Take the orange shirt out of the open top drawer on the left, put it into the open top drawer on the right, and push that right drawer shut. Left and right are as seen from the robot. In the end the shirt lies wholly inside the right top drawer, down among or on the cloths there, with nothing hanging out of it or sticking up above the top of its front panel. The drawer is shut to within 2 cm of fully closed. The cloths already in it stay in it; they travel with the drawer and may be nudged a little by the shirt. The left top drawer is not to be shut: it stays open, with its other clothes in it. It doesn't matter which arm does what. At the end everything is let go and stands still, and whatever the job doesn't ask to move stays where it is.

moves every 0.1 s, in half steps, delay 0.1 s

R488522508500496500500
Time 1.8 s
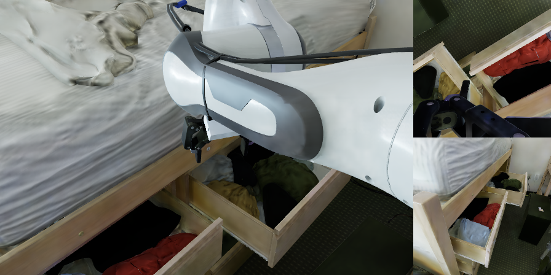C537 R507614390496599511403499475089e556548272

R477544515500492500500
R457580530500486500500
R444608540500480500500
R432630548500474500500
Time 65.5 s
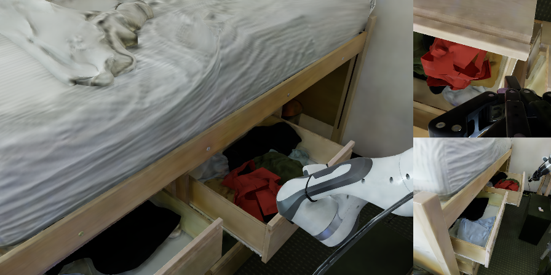C537 R561708443472581551440527424000e596580337

R501502506
R496502505
R497504503
R496504502
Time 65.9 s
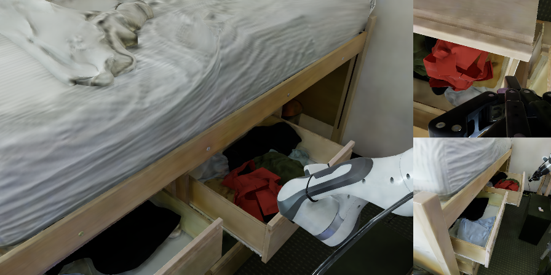C537 R562708444472581551440527425000e596580337

R497504500
hold
hold
hold
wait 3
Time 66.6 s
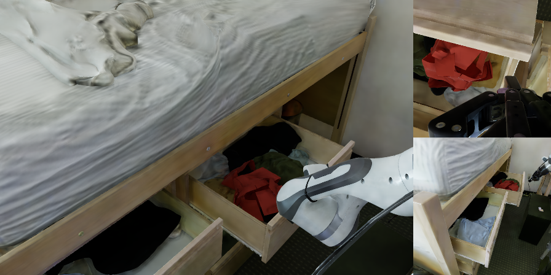C537 R561709444472581551440526425000e595581338

R505518494501502493500
R510540490503502484500
R516566484503504474500
R515584479504506467500
R512596476504506467500
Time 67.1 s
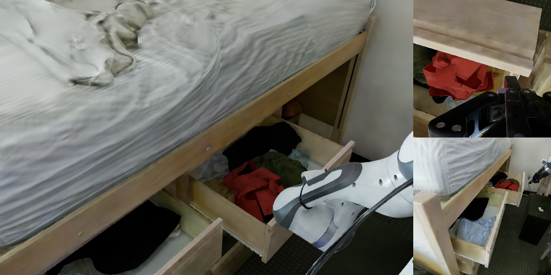C537 R564717442481583553442533426000e590583344

R512602479504506467500
R506598492502506476500
R503592505503504484500
R496572520504502493500
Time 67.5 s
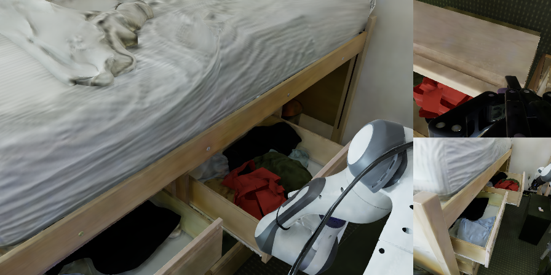C537 R563731439492584554445541428000e581590355

R491554529505502497500
R486534535
R478520539506500499500
R473510540507500501500
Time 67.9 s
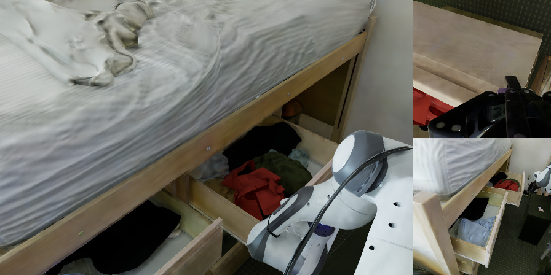C537 R560737443492583555444542428000e579598360

R470506540507500501500
R461504548509500505500
R449502556511500509500
R428502575513498513500
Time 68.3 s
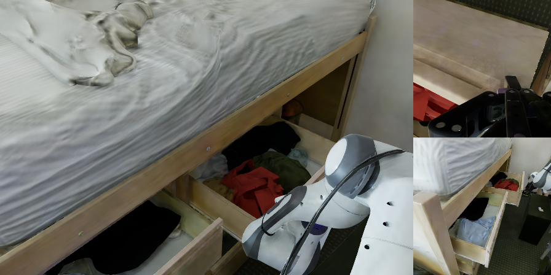C537 R556738448491582557445543429000e577601362

R412500591514498517500
R401502605518498520500
R394502613518496522500
R393502614518496522500
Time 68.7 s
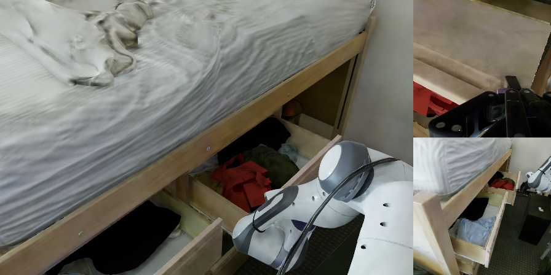C537 R545739458484577562443544430000e575608365

R395504615518496522500
R402506613515498523500
R406510611515498523500
R415510603512498520500
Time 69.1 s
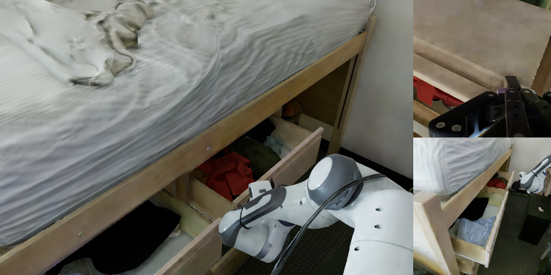C537 R529738472475569568441545432000e572619368

R423510597512500517500
R432508589509500515500
R436504584507500514500
R437502580504500511500
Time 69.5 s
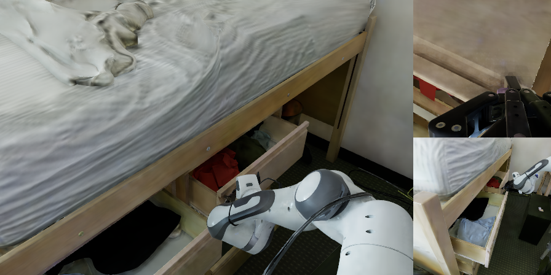C537 R517738484468563571439544434000e567631369

R437498580504502511500
R441496575502502510500
R444492571501502508500
R451492566501502506500
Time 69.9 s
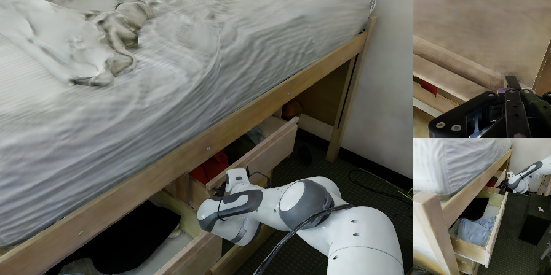C537 R507738493465560572438543434000e560638370

R458492561
R461494556
R465494552
R472496547499504504500
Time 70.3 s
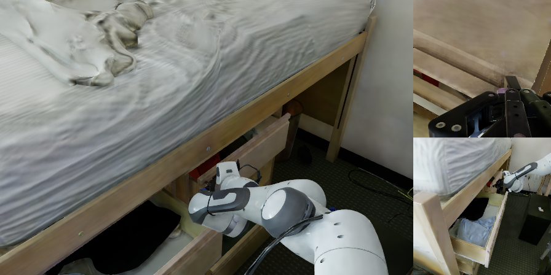C537 R499736501464559572439543434000e552643370

R477496541497504503500
R482498537497504503500
R484498536496506505500
R486498533496506505500
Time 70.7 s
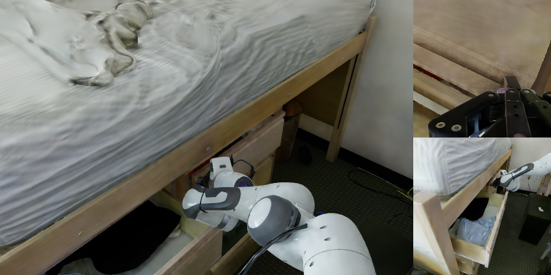C537 R494735505463559572439544434000e545647369

R486498530497506503500
R488500527497504503500
R491500524
R494500523497504503500
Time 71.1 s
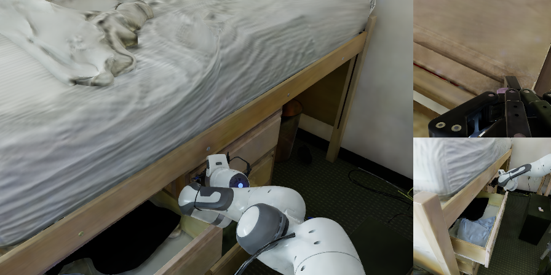C537 R491735508464558573439544434000e540651368

R495500522496504505500
R499500517496504505500
R503500513496504505500
R505502509496504505500
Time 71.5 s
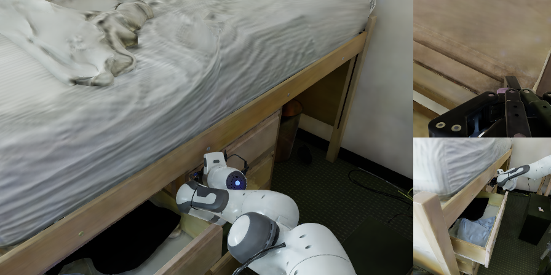C537 R490734510464559573439544434000e536655366

R505502507496504505500
R506502505495504506500
R505502504495504506500
R503502503496504505500
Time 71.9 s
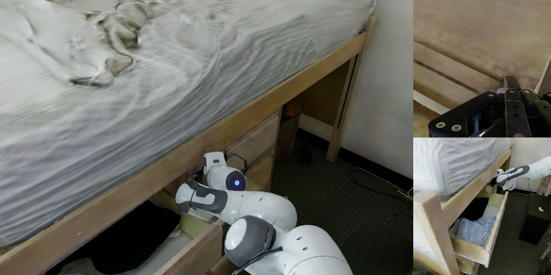C537 R490734511464559573438543435000e535656365

hold
hold
hold
hold
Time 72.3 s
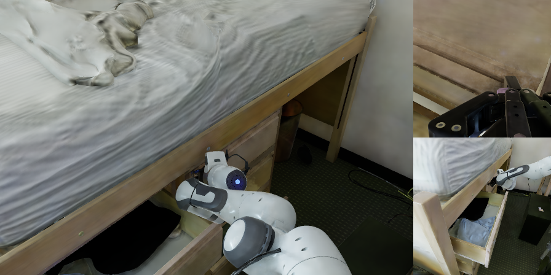C537 R490734511464559573436541435000e534657365

R513498487
R526496478
R547490458
R564482441
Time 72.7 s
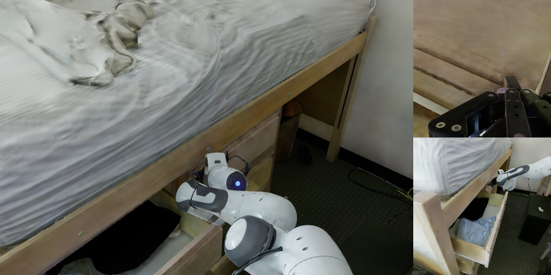C537 R491735510465558573435541436000e536655366

R571470426497496497500
R573460415494494495500
R571442398492492494539
R571428382490492490539
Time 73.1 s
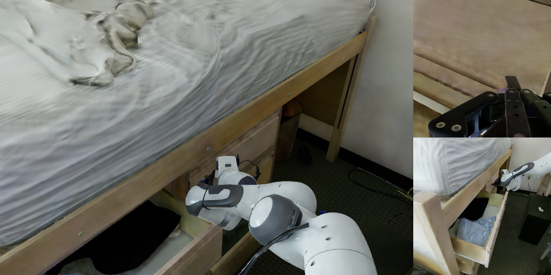C537 R501734505466558574434541437002e548644370

R570414371488494490540
R573408364485496487540
R568416370483498489540
R564426379485500490540
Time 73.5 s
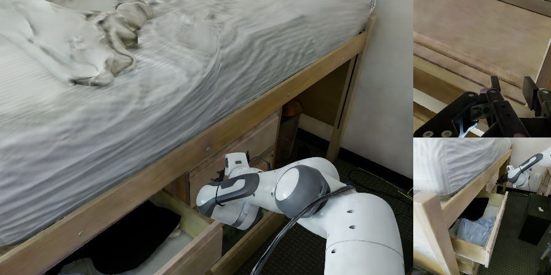C537 R509724496467562571437542435037e559625371

R547448402488500493540
R534466421491500495538
R523480441494500498528
R515486453497502497519
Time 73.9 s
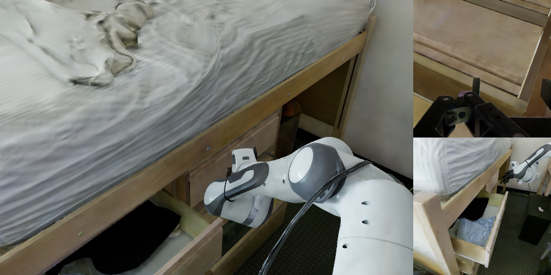C537 R514718487468566568439541432074e563610369

R513488462498502499510
R514486467
R509490471
R503498471
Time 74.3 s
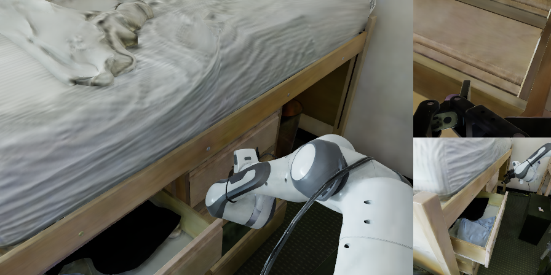C537 R516716485470566569438541433088e564607368

R496506473
R492510481
R492510491
R496506499
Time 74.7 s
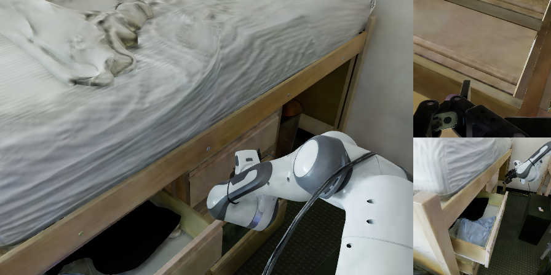C537 R516715482470567568439540432088e564604367

R498502506
R499502507
R499500507
R499502507
R499502507
R499500507
R498502506
R498502506
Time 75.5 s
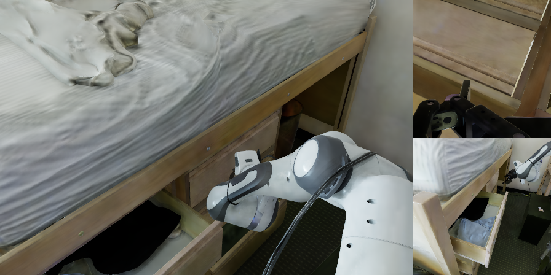C537 R516716481470567567439540432088e564604367

R497504503
R497506503
R497506500
R497504500
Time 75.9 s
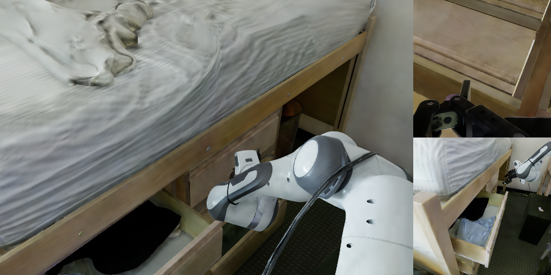C537 R516715482469567568439541432088e564605367

hold
hold
hold
hold
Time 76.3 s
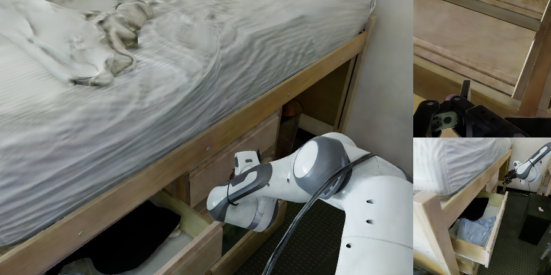C537 R516716482469567568439540432088e564605367

hold
hold
hold
hold
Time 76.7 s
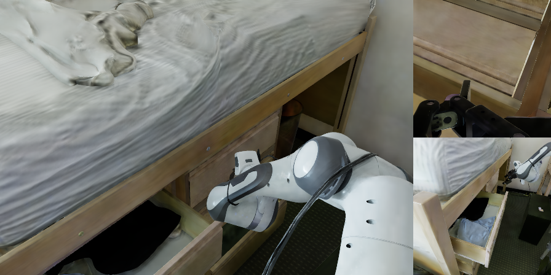C537 R516716482469567568439540432088e564605367

hold
hold
hold
hold
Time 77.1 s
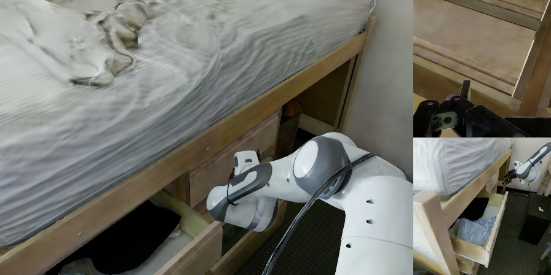C537 R516716482469567568439540432088e564605367

hold
hold
hold
hold
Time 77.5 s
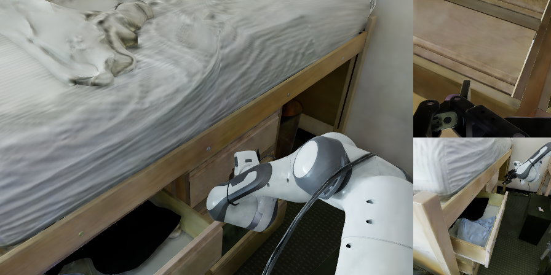C537 R516716482469567568439540432088e564605367

done
